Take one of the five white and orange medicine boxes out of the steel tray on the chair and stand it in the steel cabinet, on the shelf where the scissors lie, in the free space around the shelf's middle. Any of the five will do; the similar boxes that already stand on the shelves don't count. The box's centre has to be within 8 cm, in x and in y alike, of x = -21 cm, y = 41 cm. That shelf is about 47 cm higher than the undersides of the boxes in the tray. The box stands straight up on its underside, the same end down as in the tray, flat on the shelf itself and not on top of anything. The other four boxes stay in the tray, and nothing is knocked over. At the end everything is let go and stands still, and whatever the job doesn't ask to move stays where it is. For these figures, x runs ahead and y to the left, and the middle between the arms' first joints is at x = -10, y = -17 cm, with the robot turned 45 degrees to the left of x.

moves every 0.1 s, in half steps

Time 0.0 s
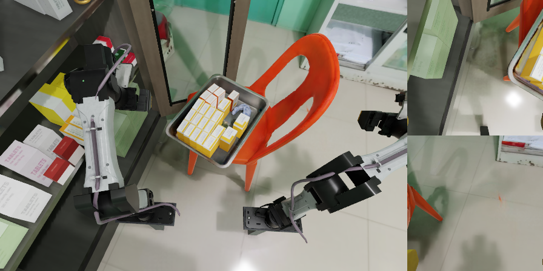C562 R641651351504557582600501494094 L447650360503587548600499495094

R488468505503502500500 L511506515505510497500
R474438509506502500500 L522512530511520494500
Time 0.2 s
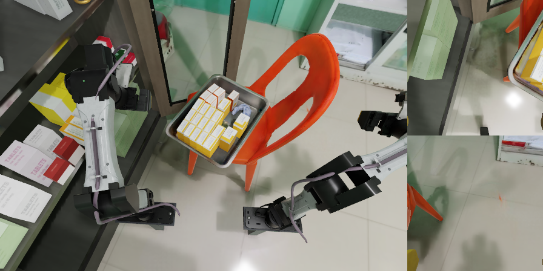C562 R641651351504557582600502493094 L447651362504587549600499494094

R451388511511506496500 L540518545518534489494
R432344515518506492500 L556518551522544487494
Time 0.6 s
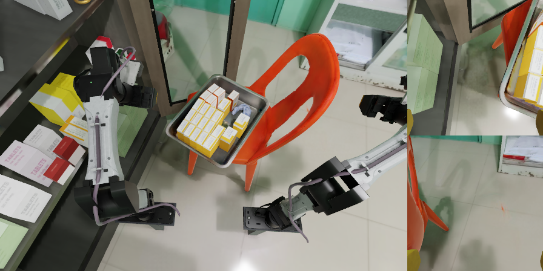C562 R633636353506553585600501492091 L452655370516581557598496479087

R378350503517508499493 L576516537530560486494
R377382510510508504500 L579510531533560486500
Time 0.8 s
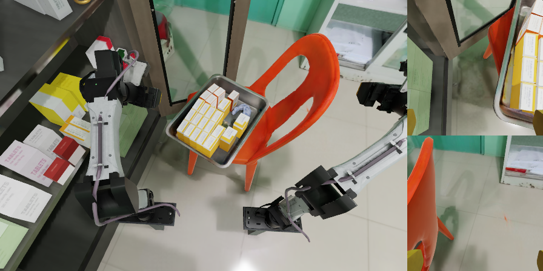C562 R621621354506548587600500493085 L457658375528575560593495463082

R377432526499510507495 L577508521533560486494
R382464535491514508500 L578504514535560488500
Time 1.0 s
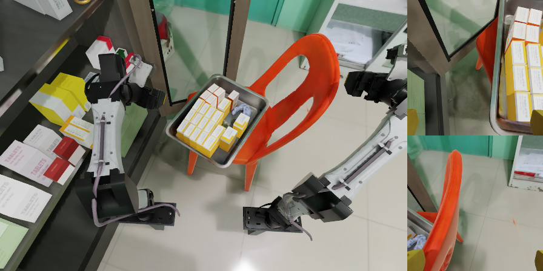C562 R609616359503549587600501496082 L462660378538569562587496451078

R385484532486518507495 L577500506538560490494
R392488523486524504500 L577500500539560489500
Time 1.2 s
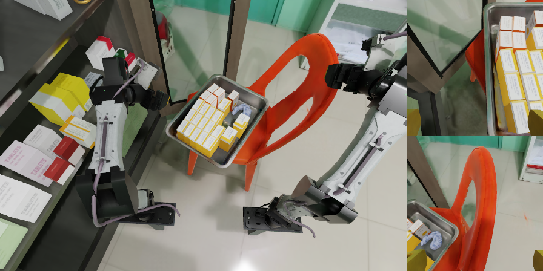C562 R597618364500555584600503498079 L467662380548562562580499440075

R396482507493528499495 L573498492540558490495
R400472496498532496500 L573496486543558490500
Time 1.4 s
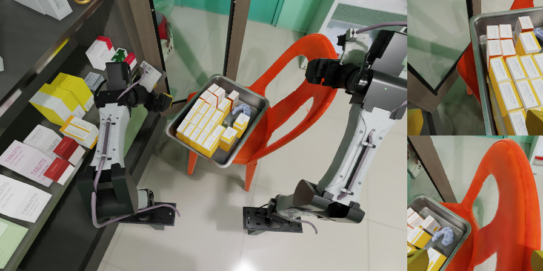C562 R588619366500559581600503498077 L470663381555557561574502433072

R409464482507534495495 L571494477543558490494
R419458477511536496500 L567492471543556490500
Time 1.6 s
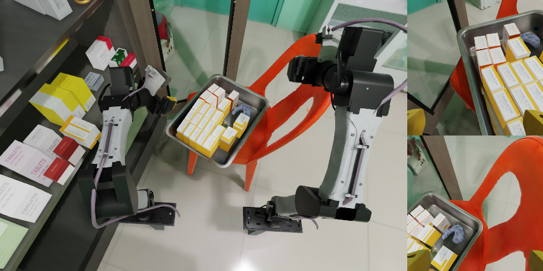C562 R573618367502561580600500497073 L476665381565548559563509423068

R436472492510540501495 L564490463546556490494
R444486510508542507500 L564490457546554490500
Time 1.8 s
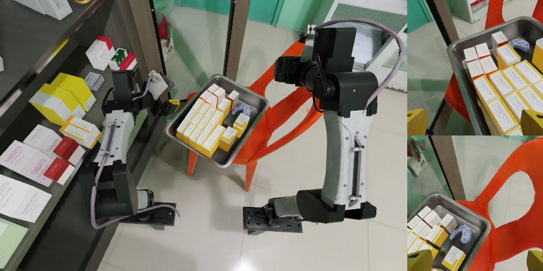C562 R564617366506560580600500493070 L480666379573540555553517417064

R452526549498544514500 L559492450546554490495
R453562578487546518500 L556492445546552490500
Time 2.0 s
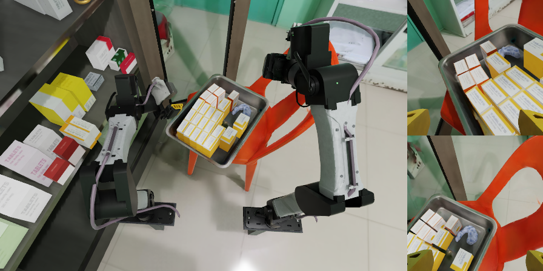C562 R558622371511563577599501485069 L484667377580533550544525414061

R450588591481548518494 L547490446542548491500
R443598591481546518494 L540488448536542492500
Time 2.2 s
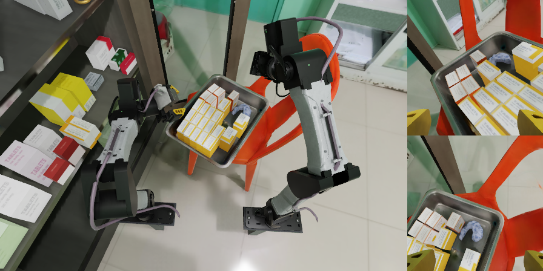C562 R553632379516571569597502476065 L487668374585527544536531412061

R438602578486546517494 L528482461529530494500
R436602571488548516500 L519482472520520496500
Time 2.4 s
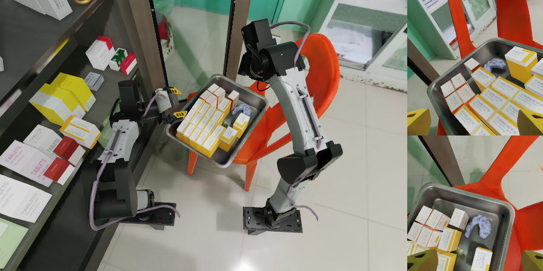C562 R547644386520577561594502467062 L488668372588524541531536412061

R434608561491548513495 L513482479514514496500
R432616557492548509500 L510482485511510496500
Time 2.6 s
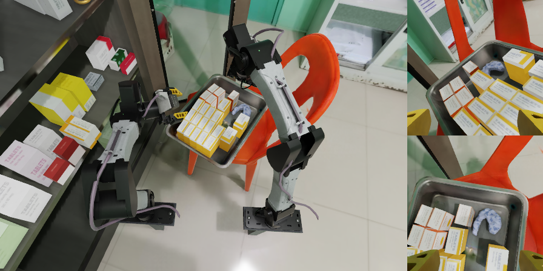C562 R540656391524581553591501458058 L489668371589523539530537412061

R438620547496546505500 L509484487510508498500
R444620544499544502500 L508484488507508498500
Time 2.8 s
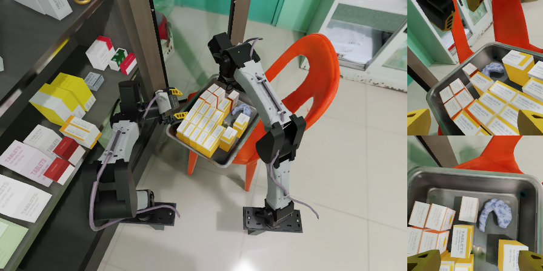C562 R535669394529584545586497449058 L489667371590522539529538412061

R468610543506536500500 L505488491507506498500
R489602549508530499500 L502492494
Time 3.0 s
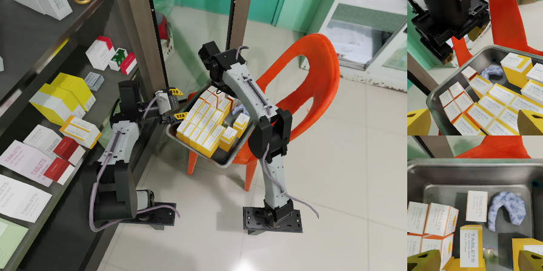C562 R531680398532585542582497443058 L489666370590521537527539412061

R514582542510522498500 L503496497
R530572536507514495500 L501498498
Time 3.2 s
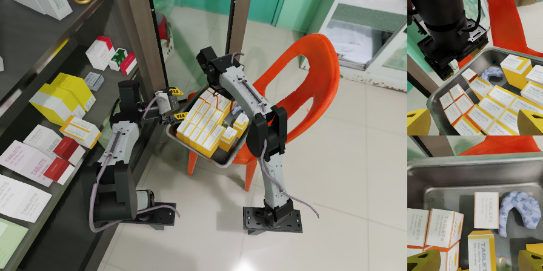C562 R530687401533584543580499440058 L490665370591520537527540412061

R530544523502510494500
R526518512501508493500
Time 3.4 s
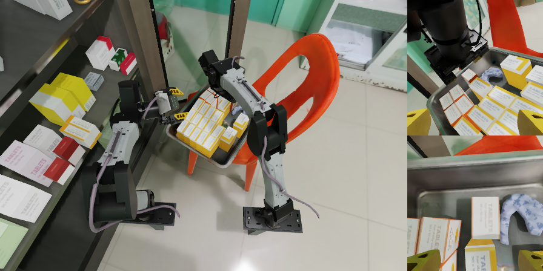C562 R532691402534584542579499438058 L490665369591520537527540412061

R516502509502504494500
R510498506505504494500
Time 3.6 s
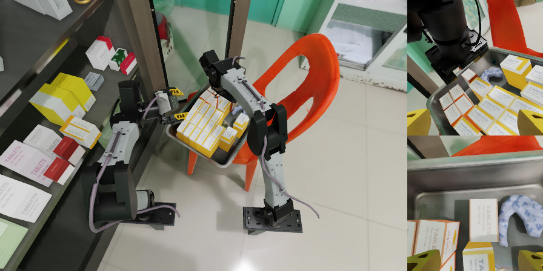C562 R533691402534584541579498438058 L490665369591520537527540412061

R509498505505504494500
R509498505505504494500
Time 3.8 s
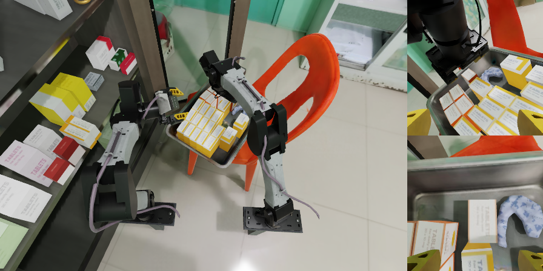C562 R533691403535584541578498438058 L490666369591520537527540412061

R508496507504504495500
R505498504
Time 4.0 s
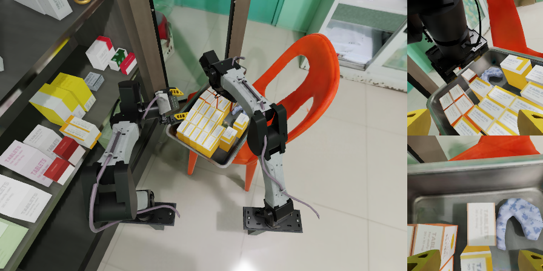C562 R534691403536583542578497438058 L490666369591520537527540412061

R502498504
hold
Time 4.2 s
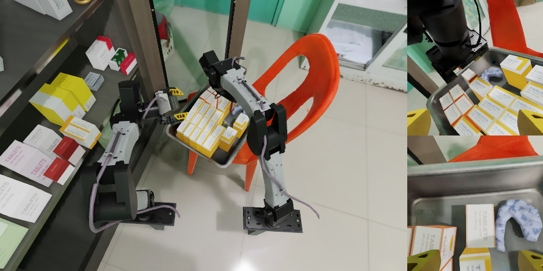C562 R534691403537583542578497437058 L490666369591520537527540412061

hold
R499496502
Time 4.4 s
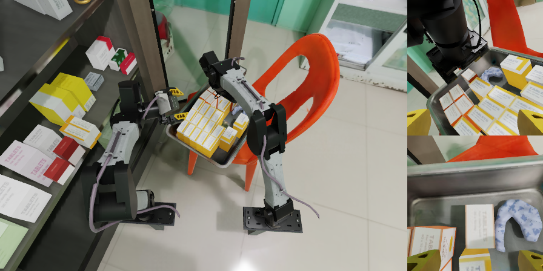C562 R534692403538583542577497437058 L490666369591520537527540412061

R499494502
R499494502
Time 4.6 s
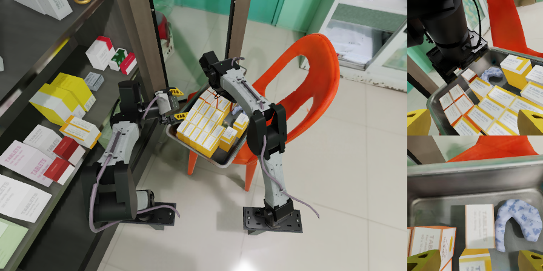C562 R534692403538583542577497437058 L490666369591520537527540412061

R499494502
R499496502
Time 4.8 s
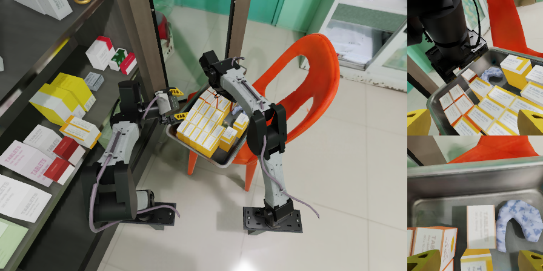C562 R534691403537583542577497437058 L490666369591520537527540412061

hold
hold
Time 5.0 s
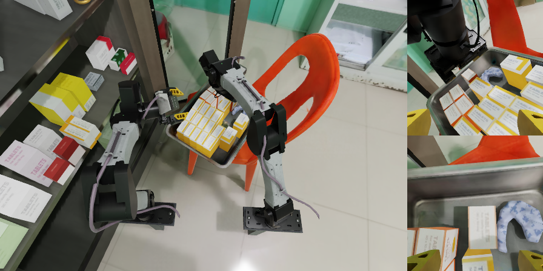C562 R534691404537582543577498437058 L490666369591520537527540412061

hold
hold
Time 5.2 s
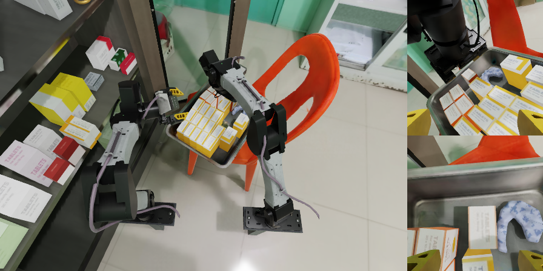C562 R534691404537582543577498437058 L490666369591520537527540413061

R511516509500498500486
R521532521500496500486
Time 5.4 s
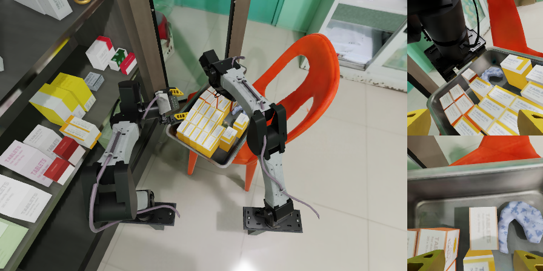C562 R534691405537582544577500436048 L490666370591520537527540413061

R532552528497494500493
R541566523491492498500
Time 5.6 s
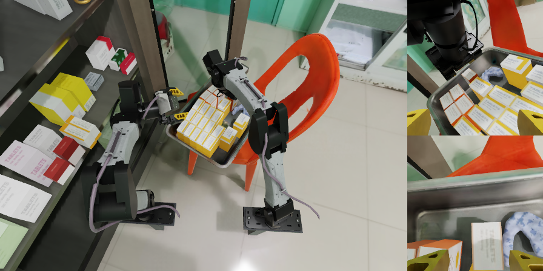C562 R537693408536581546577502436044 L490666370591520537527540413061

R532568518490492496500
R524566512490490496500
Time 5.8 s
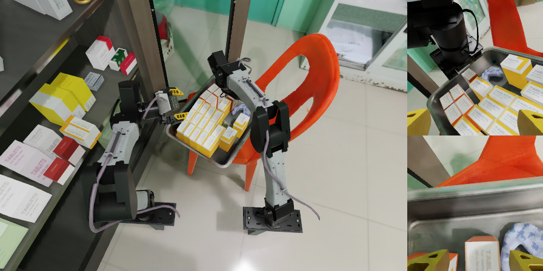C562 R540697411537581546577501436044 L490666370591520537527540413061

R512560505490490496500
R508550499490492499500
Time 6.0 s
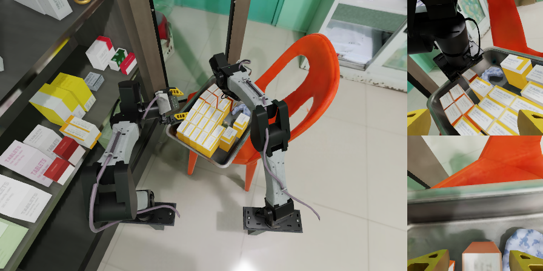C562 R541700412536581545578500437044 L490666370591520537527540413061

R504538495490492499500
R502532494493494499500
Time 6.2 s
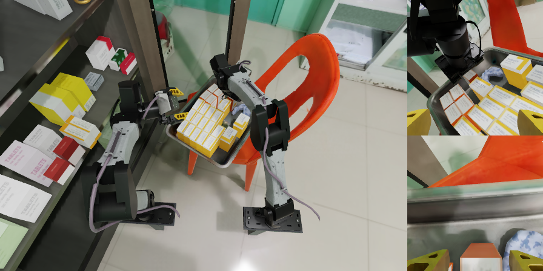C562 R541702412536582545578500438044 L490666370591520537527540413061

R501528493493494499500
R501526493493496499500
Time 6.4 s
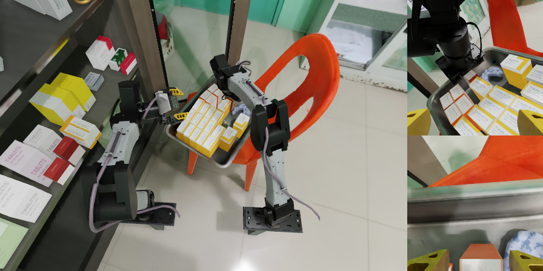C562 R541702412536582545578500438044 L490666370591520537527540413061

R501522493494496500500
R501522493494496500500
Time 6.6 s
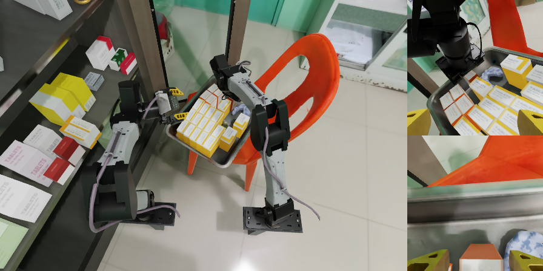C562 R541702412536582545578500438044 L490666370591520537527540413061

R501520493494496500500
R501520493494496500500
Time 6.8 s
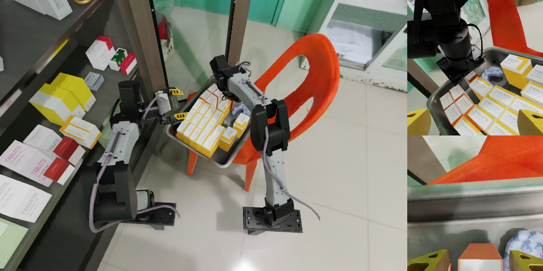C562 R541703412536582545579499438044 L490666370591520537527540413061

R501514493494496500500
R500510494
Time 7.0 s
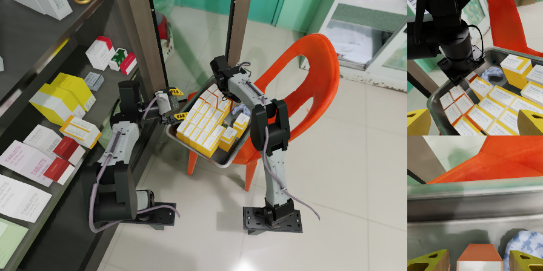C562 R541704412536582544579499439044 L490666370591520537527540413061

R500508494
R500508494
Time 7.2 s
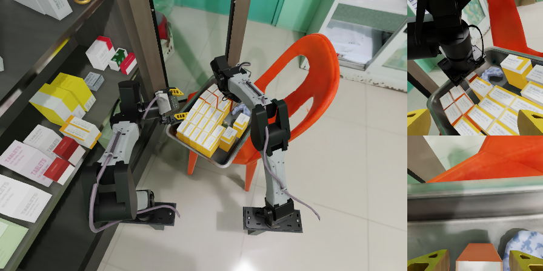C562 R541704412535582544579499439044 L490666370591520537527540413061

R500506494
R498504496
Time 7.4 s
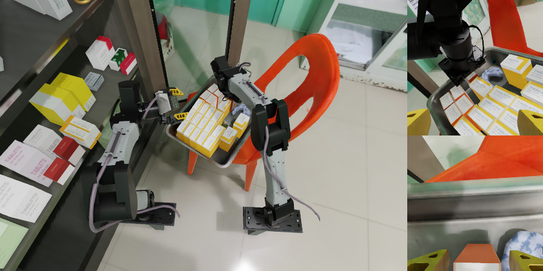C562 R542705412536582544579499439044 L490666370591520537527540413061

R497504495
R495502496
R497502497
R498502496
R497502497
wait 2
R500500500500500500474
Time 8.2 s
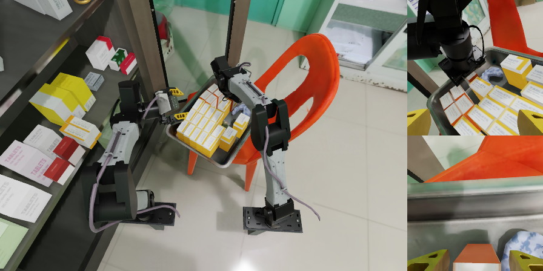C562 R542705411535583544579499439037 L490666370591520537527540413061

R500500500500500500474
R501502498500500500488
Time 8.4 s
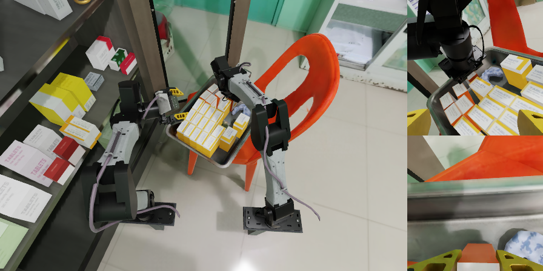C562 R542705411535583544579498439024 L490666370591520537527540413061

R501502498500500500494
R501502498500500500494
R501502498500500500494
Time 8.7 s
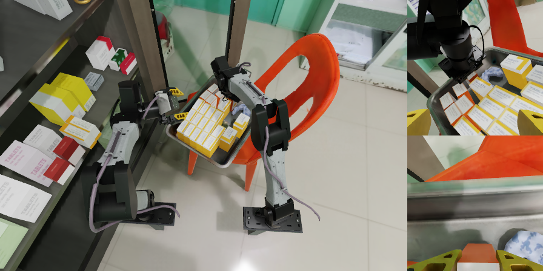C562 R542705411535583544579499439024 L490666370591520537527540413061

R504478495500500500504
R508454491
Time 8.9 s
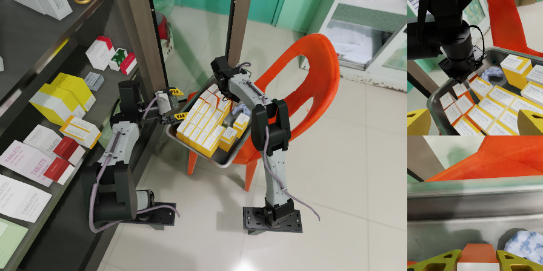C562 R542705411536583543579497439024 L490666370591520537527540413061

R516412482504494498500
R520372483513488498500
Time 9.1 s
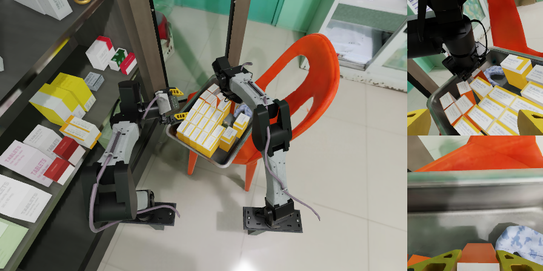C562 R544703407536585539581493441024 L490666370591520537527540413061

R521340479520478499500
R526316473527472497500
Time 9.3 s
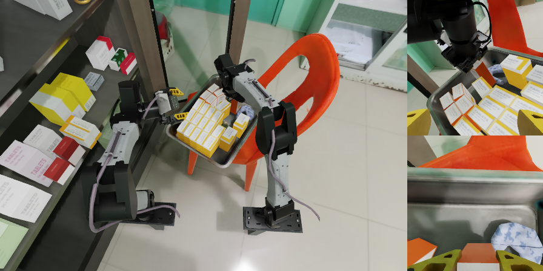C562 R544695404533585541585493447024 L490666370591520537527540413061

R511338472518454494500
R494372474508438491500
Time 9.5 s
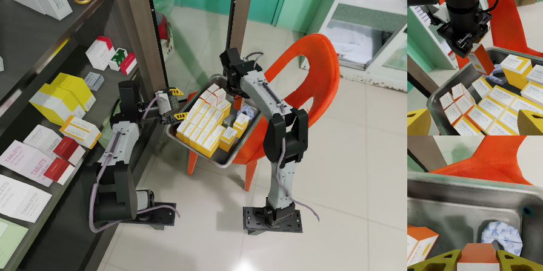C562 R545685401528583547590494457024 L490666370591520537527540413061

R464418477496420489500
R445444478489406488500
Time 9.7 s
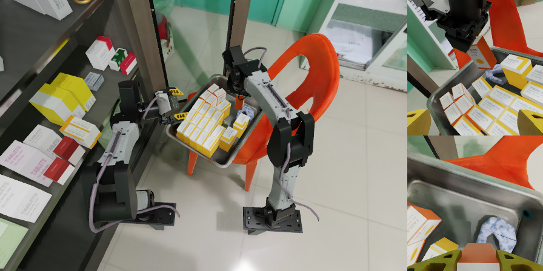C562 R543682399522585549595491471024 L490666370591520537527540413061

R430448477491398489500
R424440474494392492500
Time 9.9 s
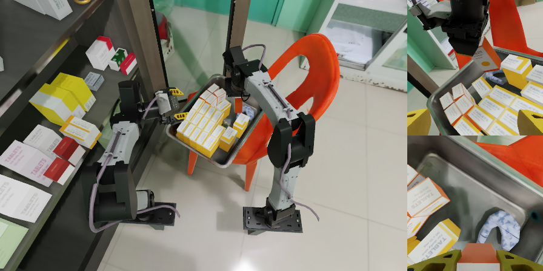C562 R538683396510589544599487503025 L490666370591520537527540413061

R417428470502388494500
R413420469510384498500
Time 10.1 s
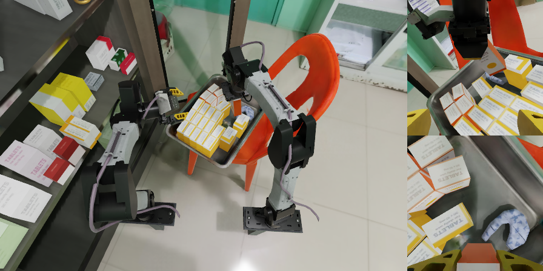C562 R533684393500592540594487531025 L490666370591520537527540413061

R408410468517382502500
R411406462522382506500
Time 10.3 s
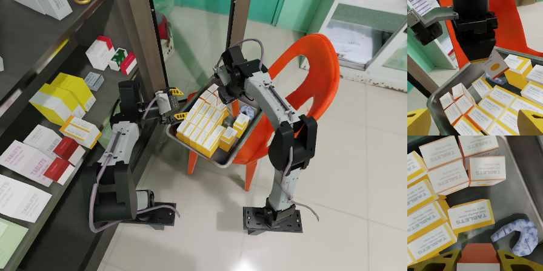C562 R527682389488593536581488557025 L490666370591520537527540413061

R409402461529382509500
R411396460535382512500
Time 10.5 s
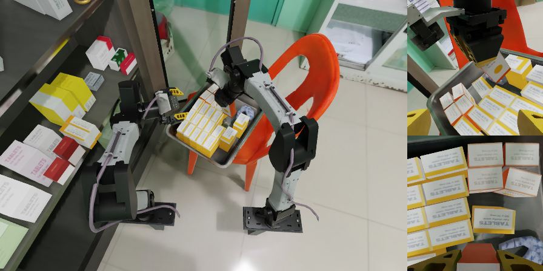C562 R523681386480592532567489573025 L490666370591520537527540413061

R412390455541382514500
R414388452545384518500
